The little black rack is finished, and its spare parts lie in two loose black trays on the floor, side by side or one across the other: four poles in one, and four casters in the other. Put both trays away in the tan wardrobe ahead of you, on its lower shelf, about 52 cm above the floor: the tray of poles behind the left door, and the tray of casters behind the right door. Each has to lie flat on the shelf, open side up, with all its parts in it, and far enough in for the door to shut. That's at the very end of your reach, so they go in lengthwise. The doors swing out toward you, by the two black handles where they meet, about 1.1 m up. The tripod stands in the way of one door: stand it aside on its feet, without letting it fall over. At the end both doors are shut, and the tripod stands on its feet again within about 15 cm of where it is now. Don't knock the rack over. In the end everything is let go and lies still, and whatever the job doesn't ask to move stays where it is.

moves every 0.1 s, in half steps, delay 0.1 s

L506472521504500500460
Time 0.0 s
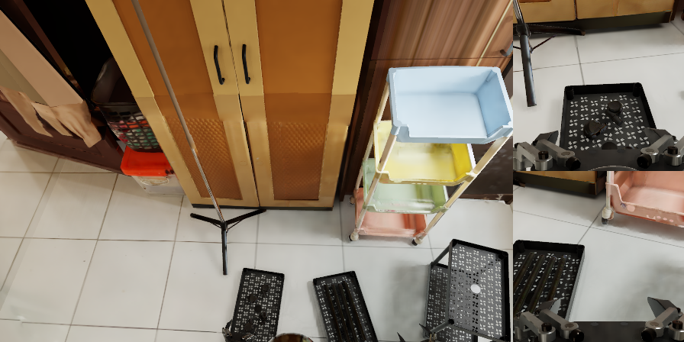C556 R615901316477558578596501528097e566847200 L448902327517560578598500479097e415824187

L511446543508498499460
Re520482480 L520410572514498498462
Re523478475 L525392584516498496482e477538545
R498504496 L526380594518496496492e470546558
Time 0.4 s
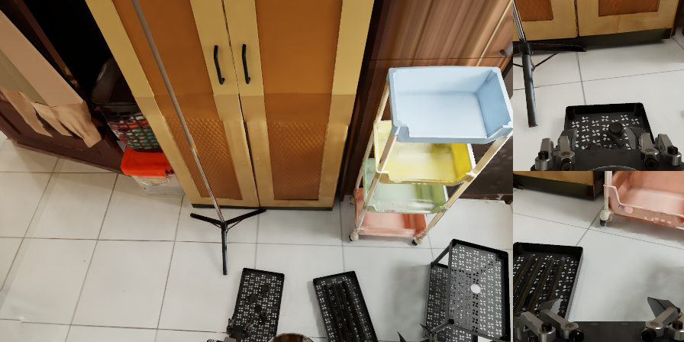C556 R615901316477558578596501527097e567846198 L451890336517556581598500480053e415829191

L528382591518498498500
L530380591518498496500
Re518482482 L526380592518498496500
Re522480481 L526380592518498496500e493562597
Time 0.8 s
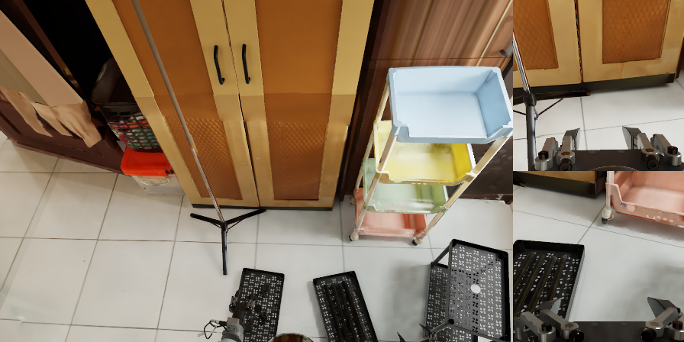C556 R615901316477558578596501527097e569845197 L456868354516546587598501482048e413840204

L526382590518498496500e486558612
R476502523500506500460 L528382589518498498500
R452506543498514500460 L528384588518498496500
R413506572500520502460 L528384588518500498500
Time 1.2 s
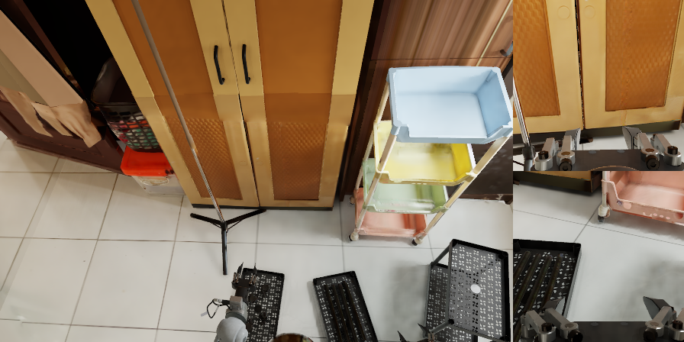C556 R614902318480560578597501524079e568844196 L461844372515535593599499485048e410850228

R395506586500524502460e444514502 L524390588516498500500e425484679
R381504593500524502472e447512508 L523388586516498500500e454478668
R377508592498522502484 L523386586518500500500
R375506594498524504495 L519382582518500498500
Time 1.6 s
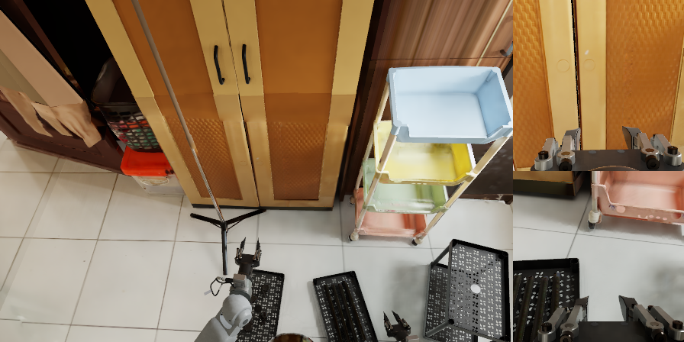C556 R597904335496561579600500506032e556848199 L466821389514524596599500486048e399848262

R377506594498524504500e437526545 L513384581518498496500e496462625
R377506594500524504500e478520539 L508378578518500498500e496456615
R375512590498522504500 L508380574518500498500
R370520585494522505500 L506376570518500498500
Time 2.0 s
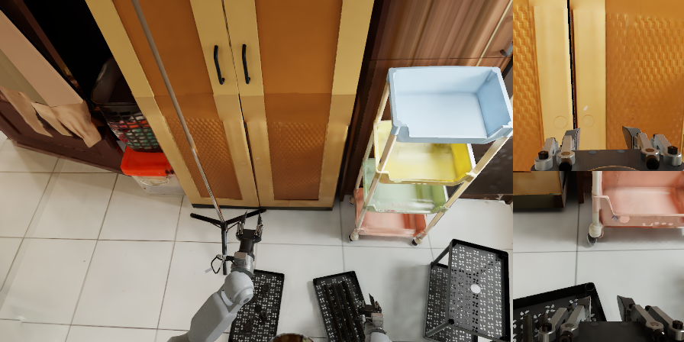C556 R577905354512562578599500485029e546855210 L468797405514511598599499486048e399842286

R372522580494522505500e513530579 L507376568518502498500e498442589
R364528567492518503500e519526584 L501372566520504496500e485430582
R363538553490514501500 L497372565520504498500
R358546530488510501500 L497376563518502498500
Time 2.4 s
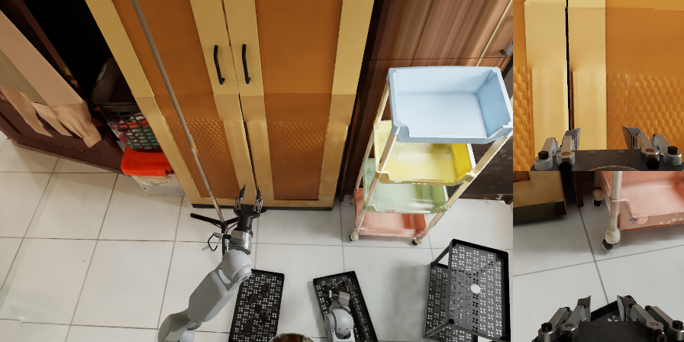C556 R555908371524564573595501467029e546860226 L470771418517497599599499483048e400831303

R354554510486506504500e513512583 L497372563520502496500
R357560481482498502500e517506563 L499372563520504496500e492418559
R367564460482494500500 L497374565518502496500e488410558
R376568437482490502500 L493374565518502498500
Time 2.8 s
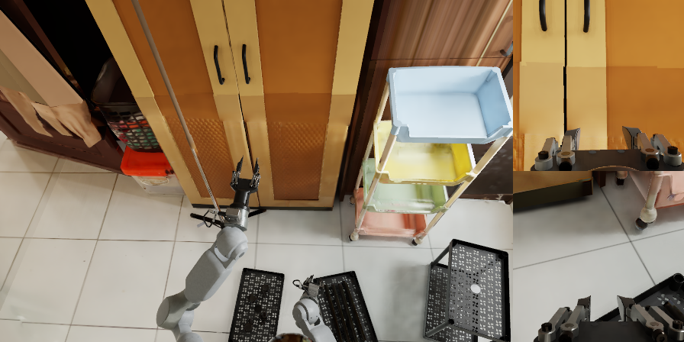C556 R528915375526570566593501463029e547862242 L470744429519482596598499480048e401817316

R377568425480488504500e510500519 L497376565518504498500
R387566420480486504500e512500521 L495376567518502496500
R391564419482484502500 L495376567518502496500
R401566418482486500500 L497384563518502496500
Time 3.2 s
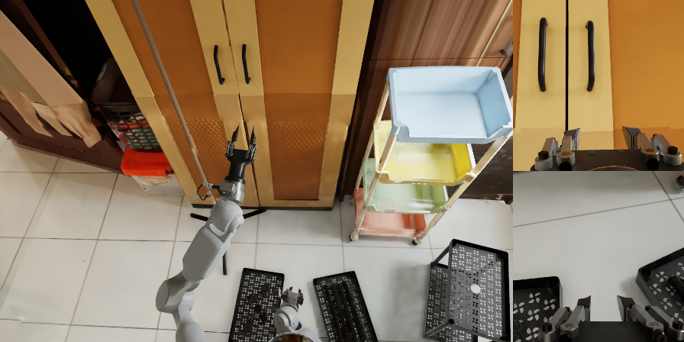C556 R504926364518578561595501470029e547862248 L470717441522468592597500477048e404802326

R403560422482488502500e509498541 L493390561516500496500
R431546439486490502500e512498539 L495422547510500497500
R458536450490492497500 L494448535506500497500
R490528465494496497500 L496480519
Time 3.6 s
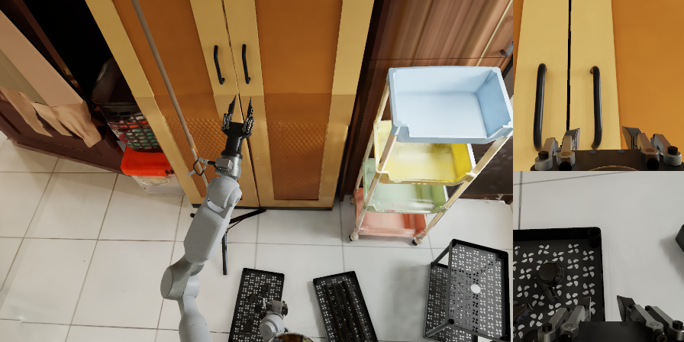C556 R486934354512583555597501477029e547862254 L469698450522459588597500476048e411790333

R499518474 L501494508
R506514479
R506514479
R506514479
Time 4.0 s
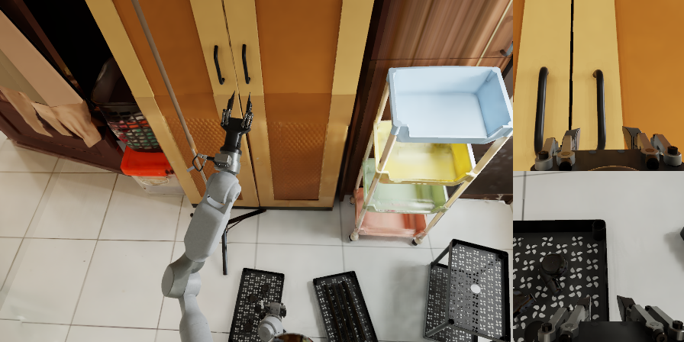C556 R485935353511583555598501479029e547862255 L469696452522458588597499476048e412788334

R506514479
R506510485
R503506492
R502502496
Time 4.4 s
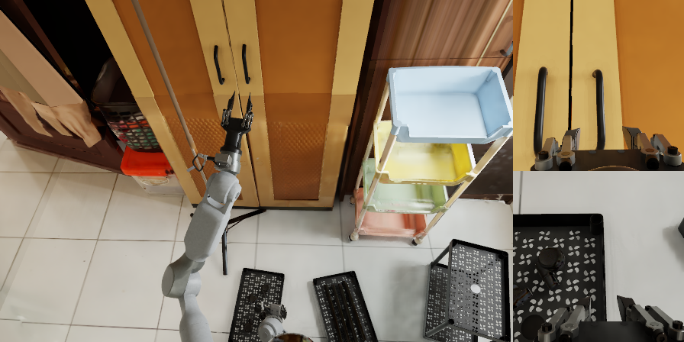C556 R485937351512584554598500479029e548862255 L469696452522458588597500476048e412788334

hold
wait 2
R503530506 L505488528
R505562513 L512474553
R511574513 L511472567500500500486
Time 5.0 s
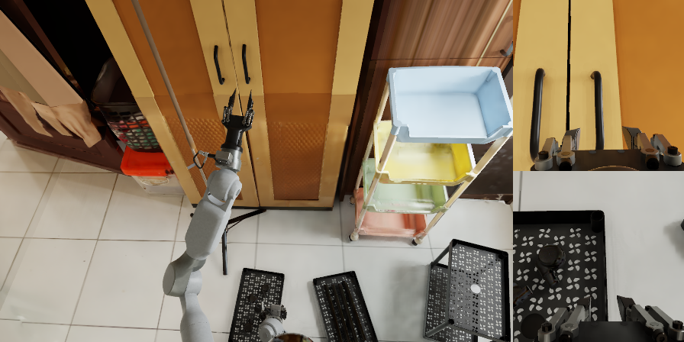C556 R485940351511584554598501479029e548862256 L471694455523458588597500475048e414786335

R507568509e503494544 L505478568498498500486
R500556504e505492542 L500488558498498500491
R502546502 L501488544
R504528500 L497498526
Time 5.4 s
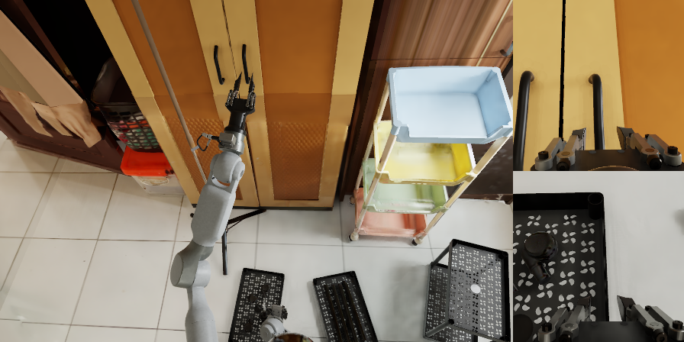C556 R486953353511584553598501478029e548861262 L474688466523457587597500475035e422777338

R502510500 L497502510
R496498502 L498502502
R496498502
R496498502
R496498502
hold
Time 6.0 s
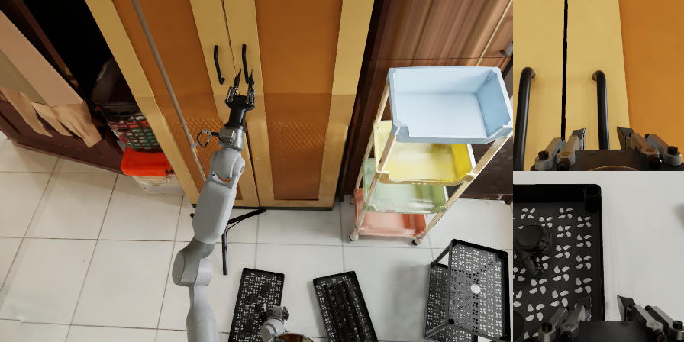C556 R487955353512584553598500479029e548860264 L473688468522458588597500475035e424774338

hold
hold
R500500500500500500470 L500500500500500500465
R500500500500500500470 L500500500500500500465
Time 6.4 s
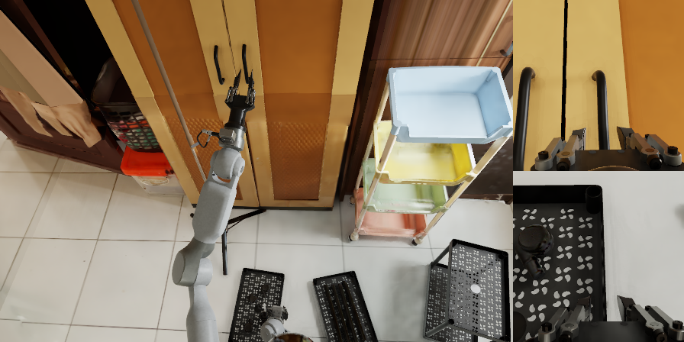C556 R486955353512584553598500479025e548860264 L473688468522458588597500475029e424774338

R500500500500500500481 L500500500500500500477
L496500500500500500490
L496500500500500500490
L498500500500500500490
L503502470
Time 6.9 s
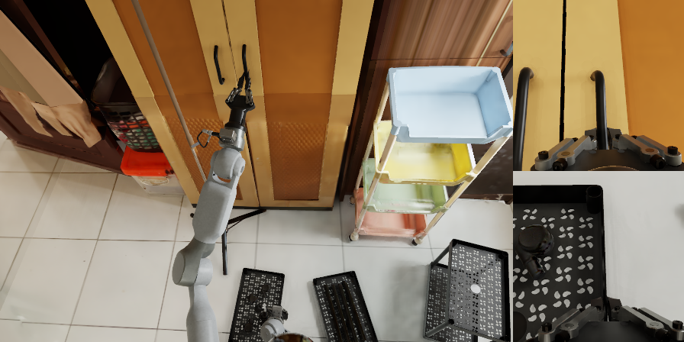C556 R486955353512584553598500479004e548860264 L474688468523458588597500475011e423775338

L507502437
R495482525500498500497 L517500400
R488462552500496500497e506486558 L527500378
R482434576502478500497e530480573 L540498371
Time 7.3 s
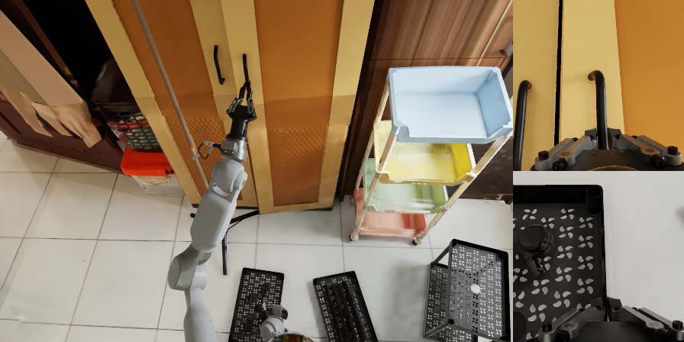C556 R486953355511584552598500479004e549860267 L475688454522458588597500476011e419781337

R481420583502460500497 L550498370
R487418580502454500497 L561498373500504500490
R487414582504452500497 L571500376500506500490
R487414580504452500497e567442593 L580500383502506500490
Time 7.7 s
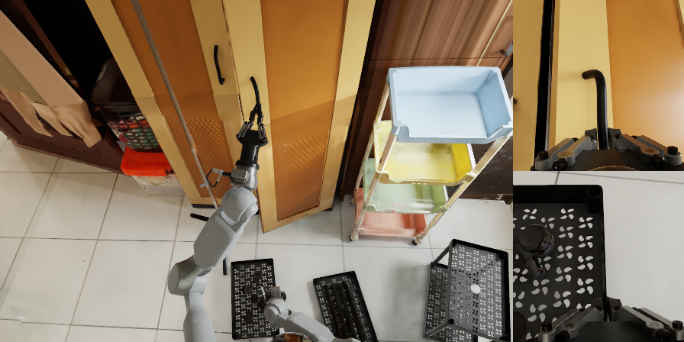C556 R481939370497585553600500507004e557854281 L484688430522458588597500476011e417788335

R489416580502452500497e566428603 L590498386e523494508
R493416579504450498497 L601498392e532480513
R492422573502450500497 L610500397502506502490
R490430555502452500497 L620500404500508502490
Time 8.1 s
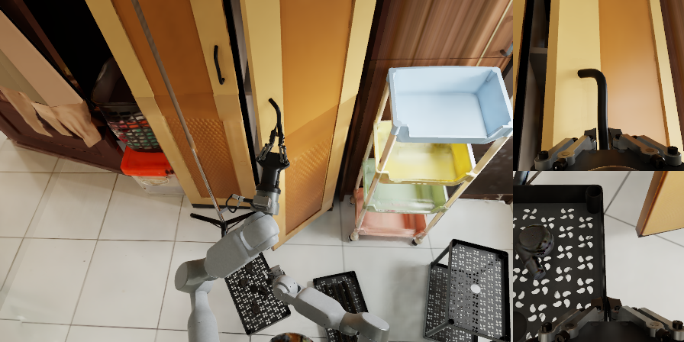C556 R476922385477584549591501542004e568840300 L499688410521458588597499476012e424788337

R495440545504452498497e535380595 L629500409500508502490e576468516
R495462511502450496497e528392573 L626500424500508502490e568456513
R497474490501452494497 L620500439500508502490
R492490463502452496497 L586500462
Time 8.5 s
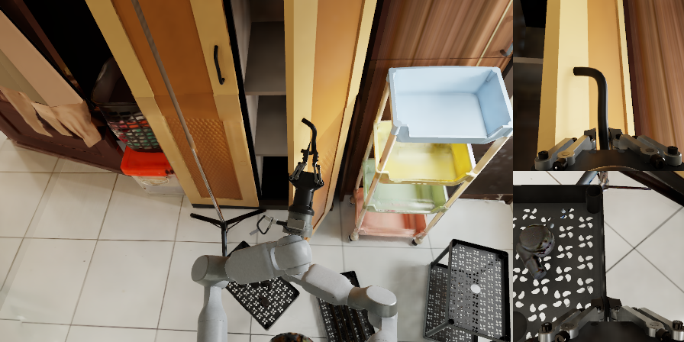C556 R472910391460583538570501571004e574819316 L522688393524458587596500474012e438783340

R484494447500452498497 L556500480e522464502
R482498432500450498497e505434530 L521500494500500500516e488458503
R478496428500450500497e497434530 L508500499500500502516
R484500429502454498497 L496500502500498500513
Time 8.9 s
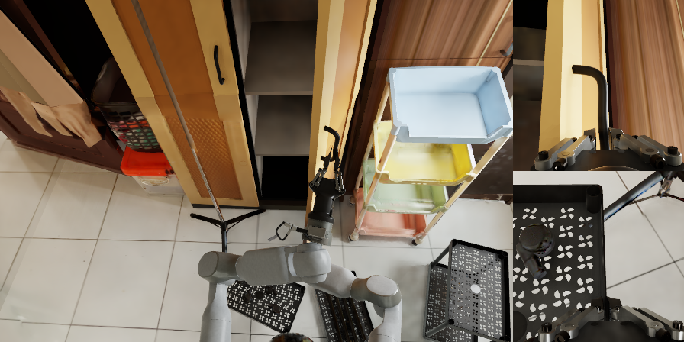C556 R468909380450583523541500591004e576808322 L532688389526458587596500472018e443776340

R482502432500456498497 Le474466499
R482498450500468500497 Le466454500
R487498471500480500497 L498496500
R494500485500490500497 L502504502
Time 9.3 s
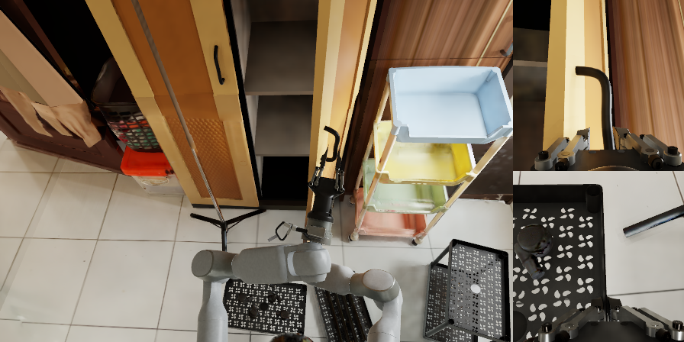C556 R466909369446584509516500599004e575801325 L531688389525458587596500472026e440771340

R495498494 Le484480498
R498496502 Le482478498
R498496502 L496498500
R498496500
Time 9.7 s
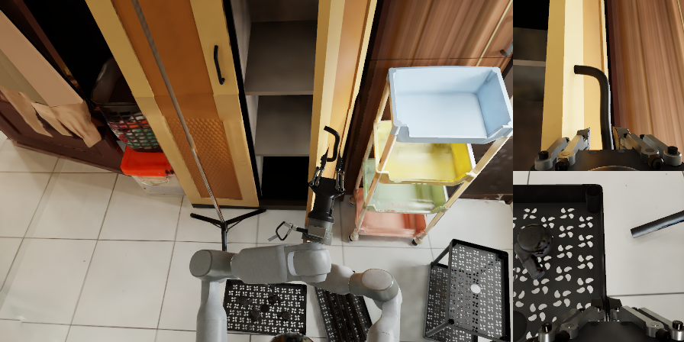C556 R465909367446584508513500599004e574800326 L532688389525458587596500472026e439770340

hold
hold
hold
hold
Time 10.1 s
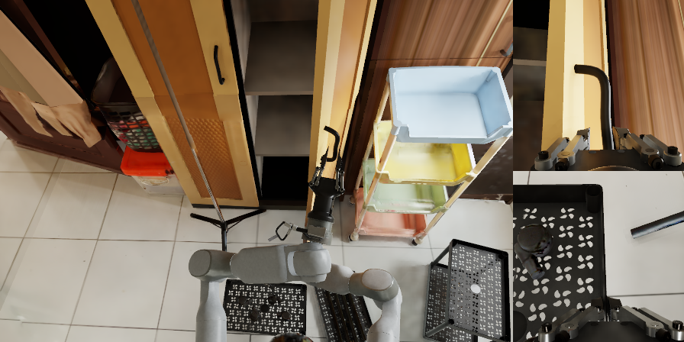C556 R465909367446584507513500599004e574800326 L532688389525458587596500472026e438769340

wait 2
L491516469
L481530438
L472556409502506500500e455516497
L459574400502510500500e435524493
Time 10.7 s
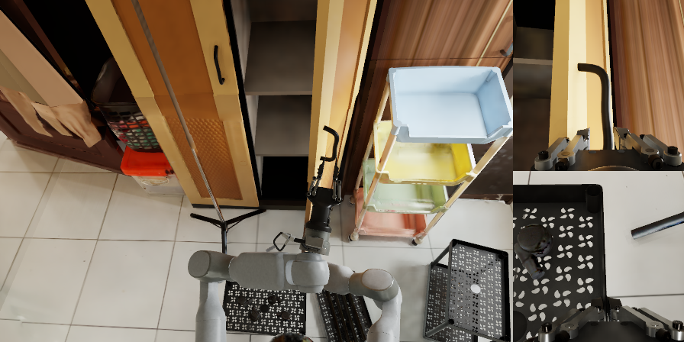C556 R465909367446584508513500599004e574800326 L528693382525458587596499473026e435772340

L446602433504516502500
L444620468504522500500
L434632499502522500500
L436628501504524500500
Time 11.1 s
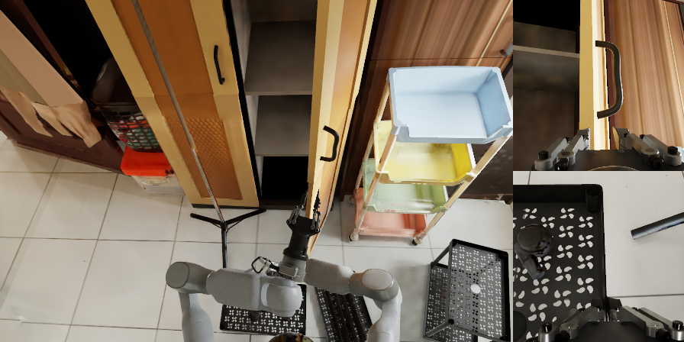C556 R465908367446584508513500599004e574800326 L516713372534456583592499462026e413785333

L432630505502522500500e350600380
L434632507502522500500e364582362
L431630512502522498500
L429632516502520498500
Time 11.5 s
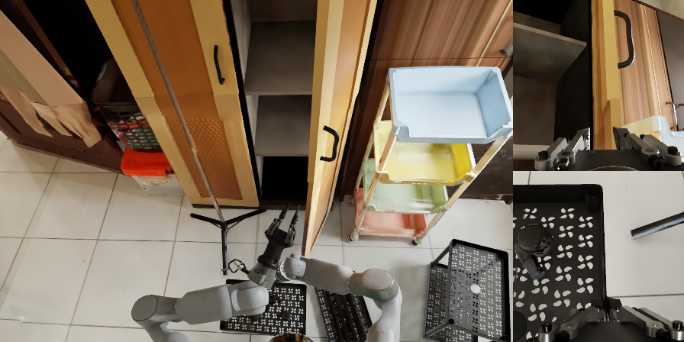C556 R465908367446584508513500599004e574800326 L503738373547452574584499446026e383801310

L430634518500520500500
L430636520500520502500
L426636522502518502500e461496416
L426638524500518500500e477510436
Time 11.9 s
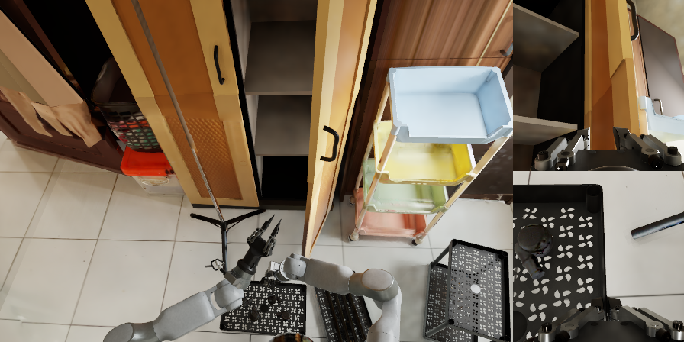C556 R465908367446584508513500599004e574800326 L489763375558449564574499433026e366799287

L424638522498520502500
L426636522499520506500
L430642518498520514500
L435644513496520519500e503532475
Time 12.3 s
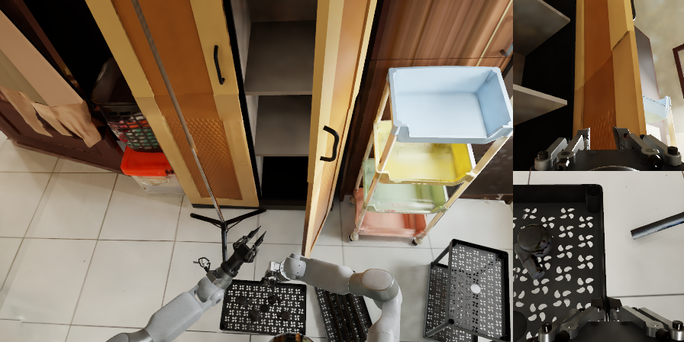C556 R465908367446584508513500599004e574800326 L475790377569451553561500421026e363800278

L437642509495522525500e506532479
L442642506493524529500
L448642502490524537500
L455644495489524543500
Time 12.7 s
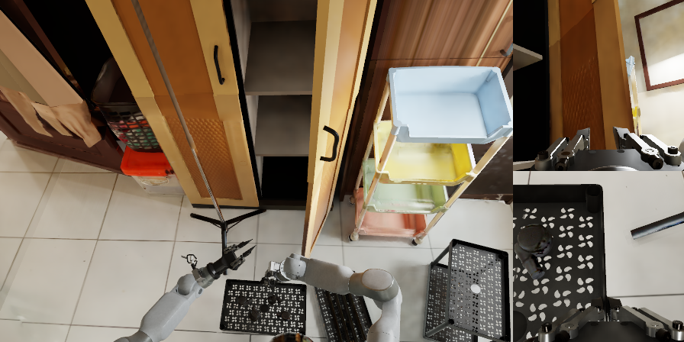C556 R465908367446584508513500599004e574800326 L465818376586467540544507411026e364805275

L458640488489524547500e511520505
L460638488487524548500e515528510
L461632490487524546500
L463632490487526548500
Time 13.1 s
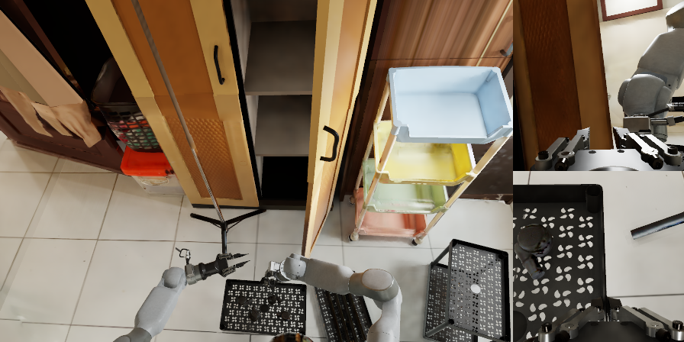C556 R465908367446584508513500599004e574800326 L458846373597502523523510403026e366808278

L464634488487526548500
L464634486487526548500
L466622488489524543500
L471610489490522539500
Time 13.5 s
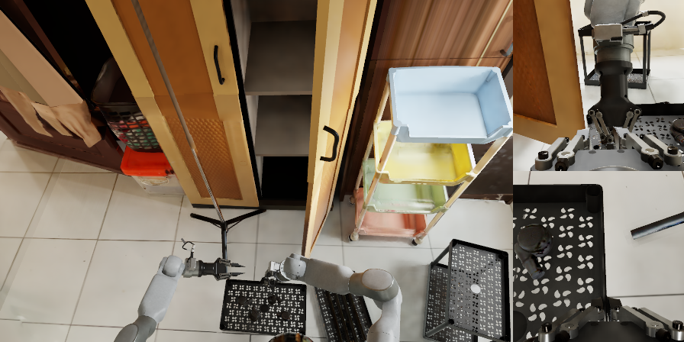C556 R465908367446584508513499599004e574800326 L451873370593537502500506400026e371810287

L479580492491516529500
L487552495494510519500
L492524499497504508500
L498510498
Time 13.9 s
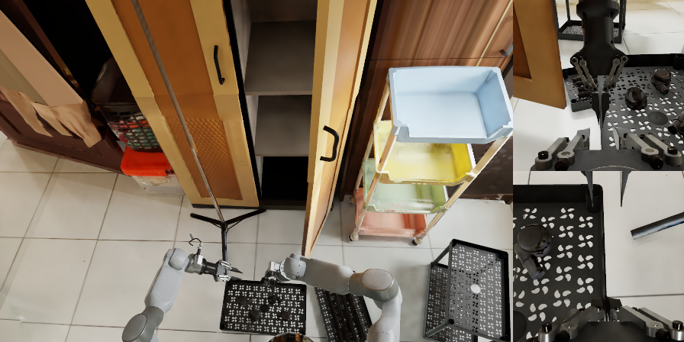C556 R465908367446584508513499599004e574800326 L448887369585553491490500401026e376812294

hold
L504502498
L504500498
L504500498
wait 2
